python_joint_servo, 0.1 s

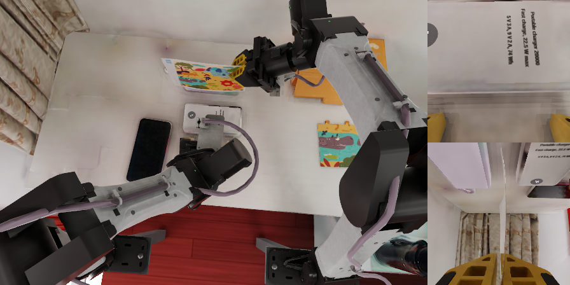R joints 11 117 94 -52 -50 108, 404 -30 148, 2 79 -61, -100 1 -1, 2. L joints -53 100 42 -6 -30 -45, 276 16 16, 63 0 -77, -1 -100 -1, 84. Camera 97 -7 698, 26 2 -97, 8 -100 0
right.servo_j([0.193, 2.039, 1.641, -0.908, -0.872, 1.891])
right.gripper.move(0.002)
left.servo_j([-0.924, 1.743, 0.739, -0.107, -0.523, -0.782])
left.gripper.move(0.084)

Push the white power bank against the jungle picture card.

right.servo_j([0.196, 2.070, 1.626, -0.891, -0.871, 1.895])
right.gripper.move(0.001)
left.servo_j([-0.915, 1.742, 0.753, -0.102, -0.542, -0.770])
left.gripper.move(0.083)
